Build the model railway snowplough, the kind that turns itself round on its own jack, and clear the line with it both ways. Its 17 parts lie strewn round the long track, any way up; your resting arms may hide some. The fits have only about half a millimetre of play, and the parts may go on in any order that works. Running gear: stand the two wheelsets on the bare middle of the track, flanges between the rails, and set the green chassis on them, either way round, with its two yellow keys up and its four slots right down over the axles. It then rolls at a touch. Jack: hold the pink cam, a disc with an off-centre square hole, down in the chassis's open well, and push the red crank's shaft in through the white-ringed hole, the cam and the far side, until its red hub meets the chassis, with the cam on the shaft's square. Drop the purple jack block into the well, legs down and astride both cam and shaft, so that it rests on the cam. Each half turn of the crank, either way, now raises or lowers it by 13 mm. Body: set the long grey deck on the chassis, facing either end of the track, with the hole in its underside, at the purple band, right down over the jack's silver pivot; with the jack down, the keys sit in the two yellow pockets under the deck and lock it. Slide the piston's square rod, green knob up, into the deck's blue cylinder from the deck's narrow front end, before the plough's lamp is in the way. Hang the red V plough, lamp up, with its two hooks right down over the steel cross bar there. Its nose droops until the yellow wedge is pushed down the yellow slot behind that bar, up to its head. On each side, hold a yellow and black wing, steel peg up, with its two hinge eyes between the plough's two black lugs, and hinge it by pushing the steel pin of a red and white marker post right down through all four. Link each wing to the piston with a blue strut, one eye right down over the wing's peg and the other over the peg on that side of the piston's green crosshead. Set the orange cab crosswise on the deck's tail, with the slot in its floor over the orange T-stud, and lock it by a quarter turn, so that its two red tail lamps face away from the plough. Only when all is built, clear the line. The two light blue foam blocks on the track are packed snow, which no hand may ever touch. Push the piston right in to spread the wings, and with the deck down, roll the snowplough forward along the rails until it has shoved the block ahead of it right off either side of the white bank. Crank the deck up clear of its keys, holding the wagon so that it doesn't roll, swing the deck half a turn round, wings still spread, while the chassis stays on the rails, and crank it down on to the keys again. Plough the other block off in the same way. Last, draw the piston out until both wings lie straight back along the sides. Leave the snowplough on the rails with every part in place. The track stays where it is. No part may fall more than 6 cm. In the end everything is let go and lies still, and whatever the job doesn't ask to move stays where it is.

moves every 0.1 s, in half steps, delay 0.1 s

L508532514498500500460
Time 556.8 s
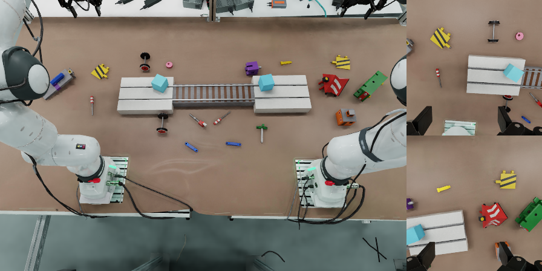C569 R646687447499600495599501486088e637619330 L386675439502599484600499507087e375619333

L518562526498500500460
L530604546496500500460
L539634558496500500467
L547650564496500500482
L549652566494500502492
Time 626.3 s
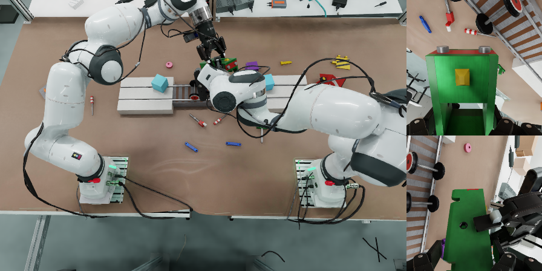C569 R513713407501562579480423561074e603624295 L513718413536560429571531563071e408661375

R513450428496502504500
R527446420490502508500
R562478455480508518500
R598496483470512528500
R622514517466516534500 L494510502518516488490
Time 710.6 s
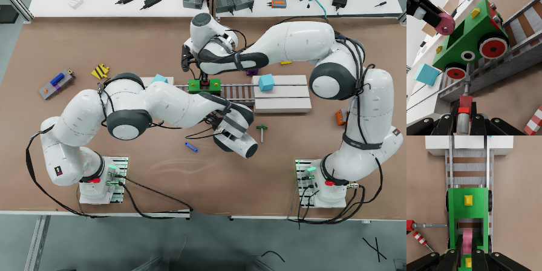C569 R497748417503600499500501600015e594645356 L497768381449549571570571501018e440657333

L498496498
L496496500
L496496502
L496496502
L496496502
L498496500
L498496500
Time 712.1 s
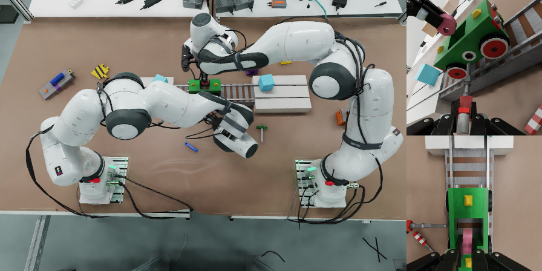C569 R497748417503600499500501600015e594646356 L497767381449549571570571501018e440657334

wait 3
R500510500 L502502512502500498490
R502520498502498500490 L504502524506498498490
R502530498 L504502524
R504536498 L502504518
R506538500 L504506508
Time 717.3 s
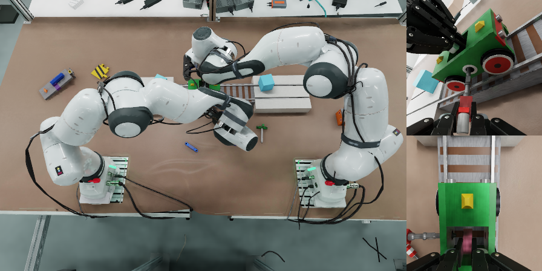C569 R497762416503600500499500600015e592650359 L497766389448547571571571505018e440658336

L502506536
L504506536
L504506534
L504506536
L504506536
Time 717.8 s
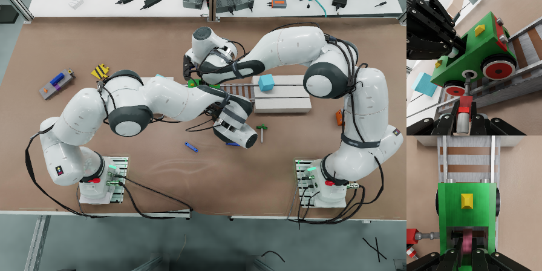C569 R498762416503600500499500600015e592650359 L497766392448548571571570505018e440658337

L504506538
L502506542
R498502496 L502506546
R496502494 L500506548
R496502494 L500506552
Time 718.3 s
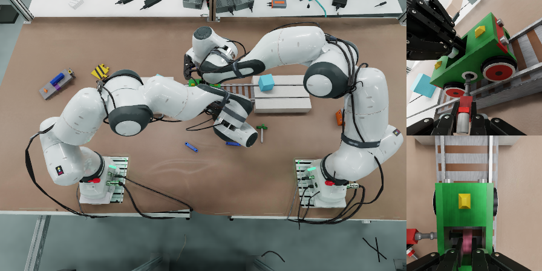C569 R498762417503600500499500600015e592650360 L497766393448548571571570504018e440658337

R496502492 L499506556
R496502492 L499506558
R496502490 L499506562
R496504488e496502498 L497506558e500506510
R496504486e496500498 L497506556e502506500
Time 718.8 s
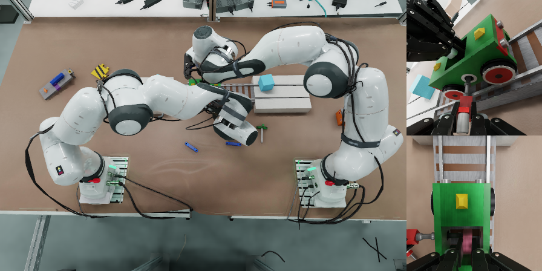C569 R498762418503600501499499600015e592650360 L497766394448549571571570504018e440658337

R496504486 L497506562
R496504486e498500498 L497506558e504504496
R500504490 L498504540
R502502498e500500500 L500502526e506502488
L502502516
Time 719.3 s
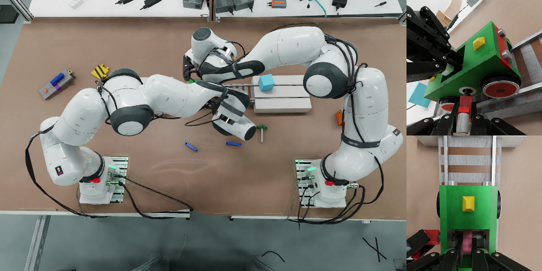C569 R497762416503600500498500600015e592650359 L497767401449548571571570504018e440658337

R504500502e500500500 L502502510e506500482
L502502510
L502502512
Re500500500 L502502512e504500486
L500500510
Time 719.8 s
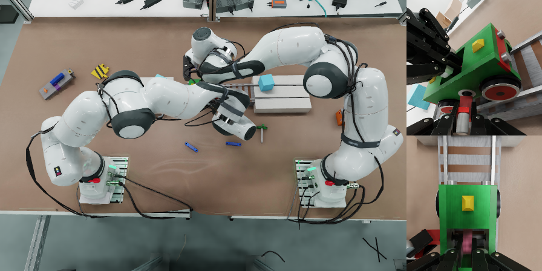C569 R498762416503600500499500600015e592650359 L497767402449547572571571504018e441659335

L500500508
Re500500500 L498502506e502498492
L498502508
Re500500500 L498502508e502496488
L498502508
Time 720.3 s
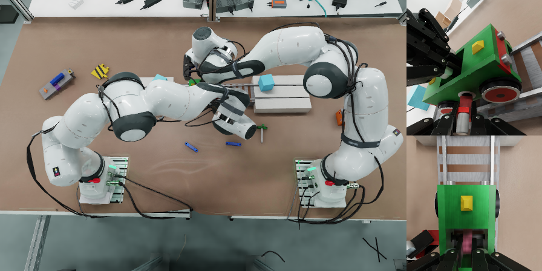C569 R498762417503600500499500600015e592650360 L497767402449547572571571504018e441659333

L498502510
Re500500500 L498502510e500496492
L498502510
L498502512
Re500500500 L498502512e500496494
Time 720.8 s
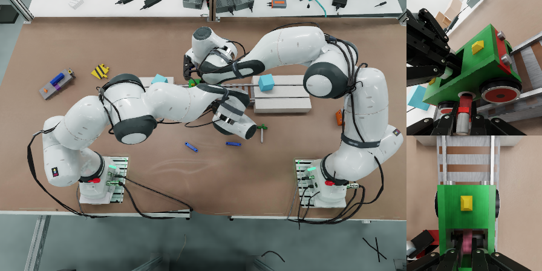C569 R498762417503600500499500600015e592650360 L497767402448547571570571504018e442659332

L498502512
L498502514
Re500500500 L498502514e500496492
L498502514
L498502516
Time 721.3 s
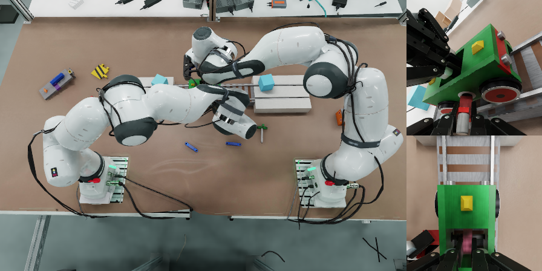C569 R498762417503600500499500600015e592650360 L497767402448547571570571504018e442659330

Re500500500 L498502516e500498494
L498502518
L498502518
Re500500500 L498502518e500498494
L498502520
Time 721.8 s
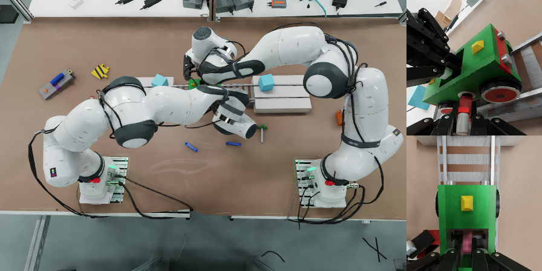C569 R498762416503600500499500600015e592650360 L497767402448548571570571504018e443659329

L498502520
L498502520
L498502520
L498502520
L498502520
L498502520
L498502520
L498502520
L498502520
R500500500500498500514 L498502520
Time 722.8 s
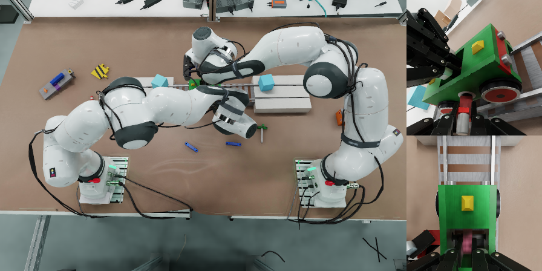C569 R498762416503600500499500600015e592650360 L497767402448548571570571504018e443659328

Re500500500 L498502520e500498496
L498502522
R498500502500498500494 L498502522
R496500498500498500489 L496500520
R496500498500498500490 L498500514
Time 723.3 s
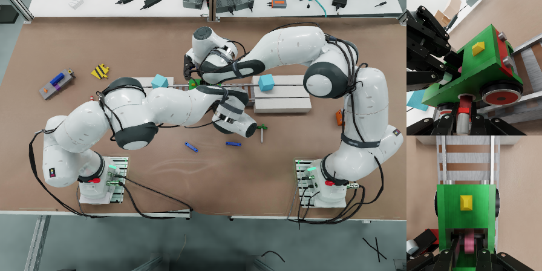C569 R498763416503600500499500600022e592650360 L497767403448548571571570503018e443659328

L498500512
L498500512
L498500512
L498500512
L498500512
L498500512
L498500512
L498500512
L498500512
L498500512
L498500512
L498500512
L498500512
L498500512
L498500512
L498500512
L498500512
L498500512
L498500512
L498500512
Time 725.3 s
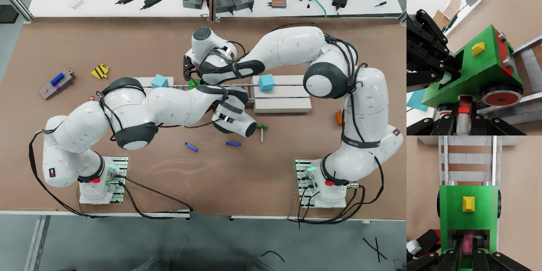C569 R498763416504600500498500600016e592650359 L497767403448549571571570503018e443659328

R498500502500500500505 L498500512502504500514
R498500502500500500505 L498500512502504500512
R498500502500500500505 L498500512502504500512
R500502500 L498502508502504500505
L502504498
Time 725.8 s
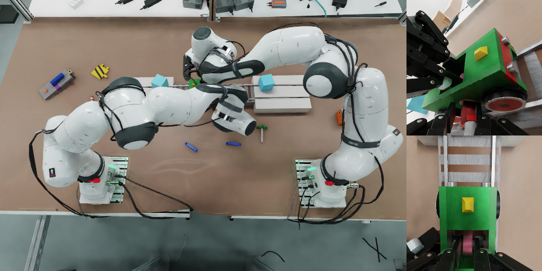C569 R498762416503600500499500600022e592650359 L497766406448548571571571504031e443659328

L502506492
L502506492
L502506492
L502506492
L502504492
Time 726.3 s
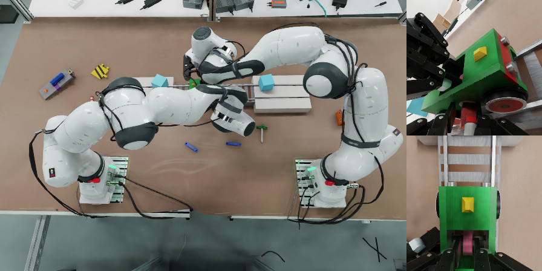C569 R498762416503600500499500600022e592650359 L497767406449547572570571503030e443659328

L502502494
L500500494
L500498494
L500498496
L500498496
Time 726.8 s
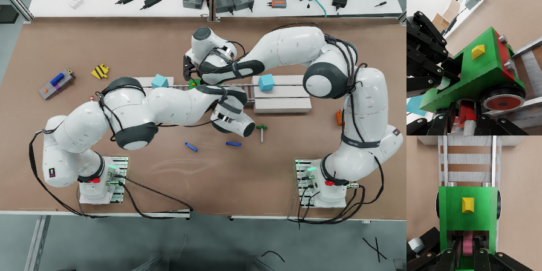C569 R498763416503600500499500600022e592650360 L497767405450548572571570503030e443659328

hold
L496498500
L496498502
L494498502
L494498502
L496498502
L496498502
L496498502
L496498502
L496498502
hold
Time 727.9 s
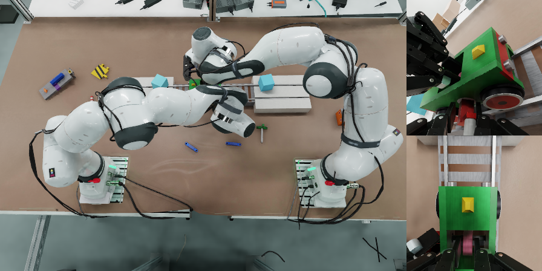C569 R498763416503600500499500600022e592650360 L497767405450548572571570503030e443658327

hold
hold
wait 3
R498462500500500500507
R498426500500500500507
R510388504500500504506
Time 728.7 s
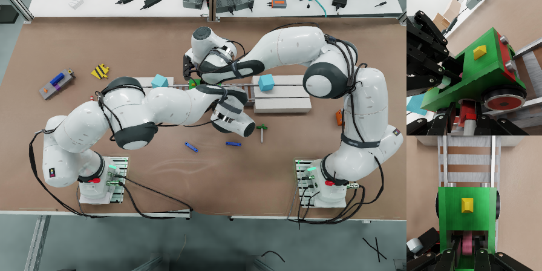C569 R497762416504600500499500600025e592650359 L497767405450548572571570503030e443658328

R522360510500498508500
R564380531498498518500 L518486474
R602404553498496530500 L538474450
R637434573500494538500 L541454428488506498500
R661458590504494542500 L535436414480510496500
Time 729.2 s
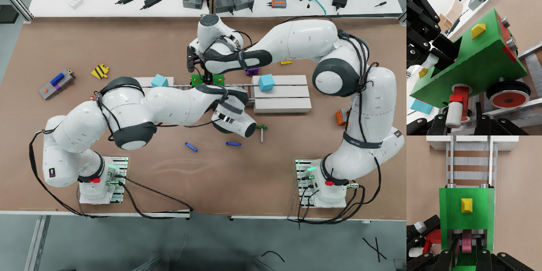C569 R503752419497600495496505600028e599644359 L498763403449547572571570504030e441656327

R673478584504496540500 L491428440466516494500
R671504558498496538500 L444422473458522492500
R658520541498496536500 L402432503450526488500
R648524537498496536500 L374444517444528483500
R644522541498498536500 L362452519444530481500
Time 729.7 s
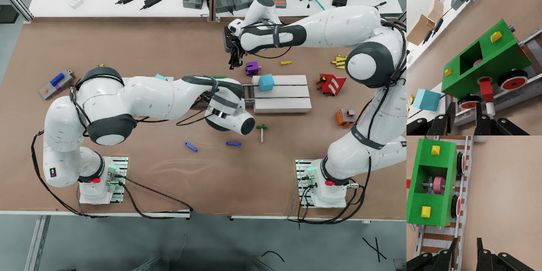C569 R532749438471596493490504599029e620635359 L497752396460562568573567482030e429641326

R642518545498498536500 L364454513446534479500
R640522549500498538500 L370454507450536480500
R634528553500498538500 L378452505454538478500
R626548553498498538500 L384450509456540476500
R618564551496498538500 L388450513458540474500
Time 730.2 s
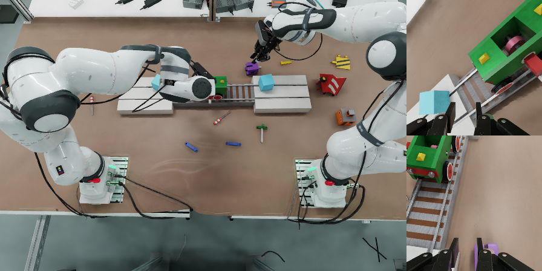C569 R560754450452587491486502599029e637637363 L473743403480584551571548448030e398622325

R602574553496498538500 L394448515464540472500
R589578557496498538500 L400448517468538470500
R564576553496498536500 L412450515472536470500
R544574546496500534500 L420452515476534470500
R504564530498500524500 L432454515480532472500
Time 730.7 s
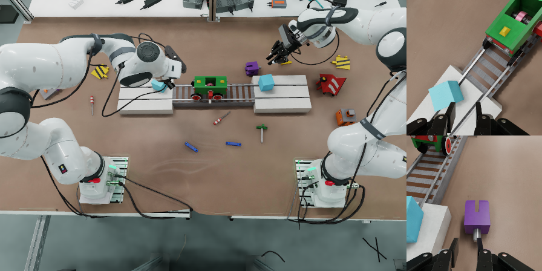C569 R583768458437576488482501598029e653649372 L452735407503595532561524424030e373617317

R474552516498502516500 L442456513482530472500
R466528506498502508500 L454458510484528474500e422510483
R470508502 L462460510484526474500e430512487
R482496506 L468464508486522478500
R492492506 L472466510488518482500
